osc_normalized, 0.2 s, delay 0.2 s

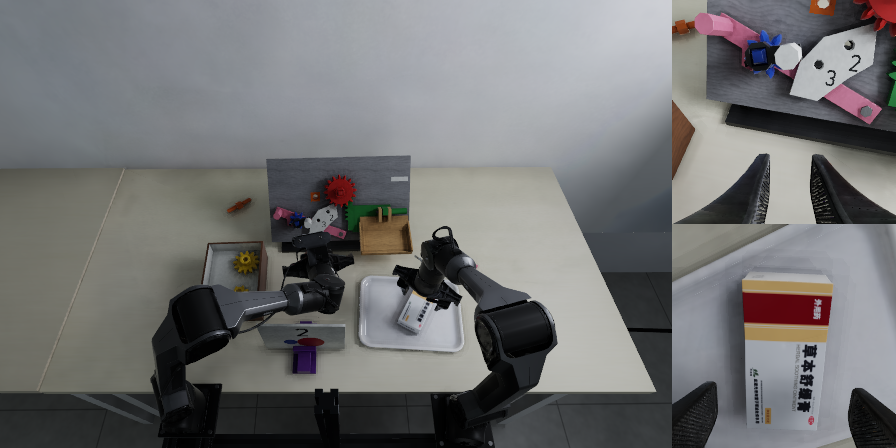R 260 -225 84, 0 0 -100, -47 -88 0, 79. L 337 40 148, 76 20 -62, 25 -97 -1, 25. Camera -168 -41 1030, 56 3 -83, 4 -100 -1

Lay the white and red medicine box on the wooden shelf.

[0.010, -0.002, -0.072, 0.000, 0.000, 0.000, -0.67, 0.000, 0.000, 0.000, 0.000, 0.000, 0.000, 0.48]
